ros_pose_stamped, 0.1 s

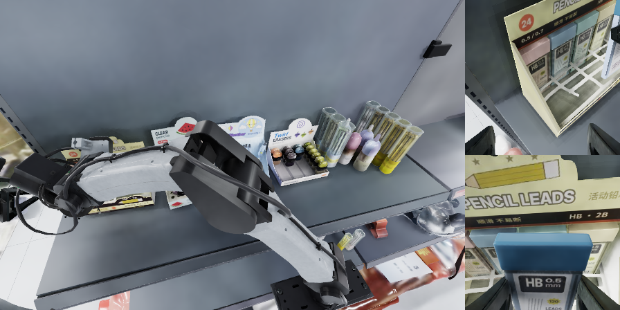R 360 205 141, 86 -2 -51, -7 -99 -8, 47. L 336 378 156, 64 -55 -54, -65 -76 0, 67. Camera -83 -4 562, 70 -18 -69, -25 -97 0
right_pose: {position: {x: 0.3602, y: 0.2048, z: 0.1410}, orientation: {x: -0.866, y: 0.049, z: -0.497, w: 0.018}}
right_gripper: {position: 0.0467}
left_pose: {position: {x: 0.3362, y: 0.3785, z: 0.1560}, orientation: {x: 0.822, y: -0.304, z: 0.452, w: 0.167}}
left_gripper: {position: 0.0666}

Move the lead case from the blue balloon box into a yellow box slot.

right_pose: {position: {x: 0.3807, y: 0.2139, z: 0.1478}, orientation: {x: -0.853, y: 0.053, z: -0.520, w: 0.018}}
right_gripper: {position: 0.0365}
left_pose: {position: {x: 0.3351, y: 0.3766, z: 0.1560}, orientation: {x: 0.823, y: -0.300, z: 0.450, w: 0.172}}
left_gripper: {position: 0.0658}
